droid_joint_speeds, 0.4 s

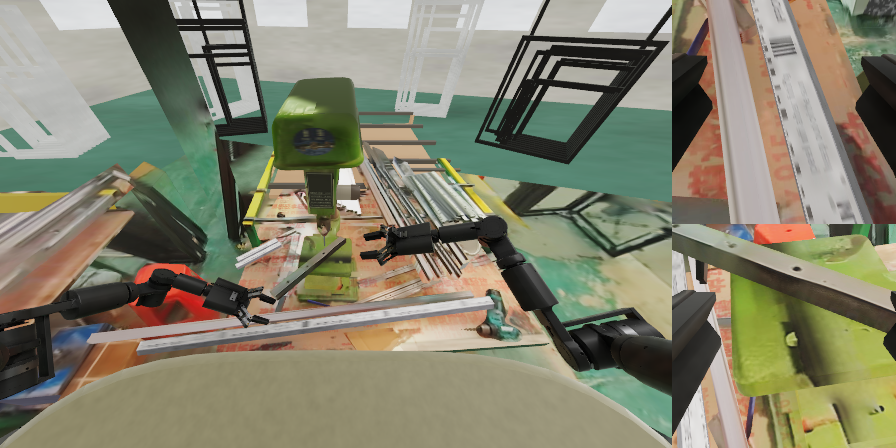R joints -60 67 72 -84 85 75 -63, 563 -91 339, 20 87 -45, 97 -22 1, 64. L joints -119 -54 163 -51 42 -61 -51, 446 226 132, -10 -86 -50, -99 12 -1, 58. Torso joints 236. Base. Camera 116 1 870, 72 0 -70, 0 -100 0

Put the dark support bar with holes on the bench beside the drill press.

[0.00, 0.00, 0.00, 0.00, 0.00, 0.00, 0.00, 0.15, 0.00, 0.00, 0.00, 0.00, 0.00, 0.00, 0.00, 0.22, 0.000, 0.050, 0.011, -0.009]
